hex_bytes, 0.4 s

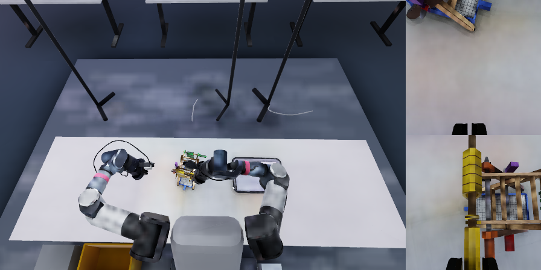R -51 1102 423, -48 86 14, 27 0 96, 13. L -353 1183 468, 42 91 0, -1 0 -100, 0. Camera 1400, -1 85 53, 100 1 0

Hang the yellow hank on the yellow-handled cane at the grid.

7978088C68037CC81DFFF800800800800800800FFF
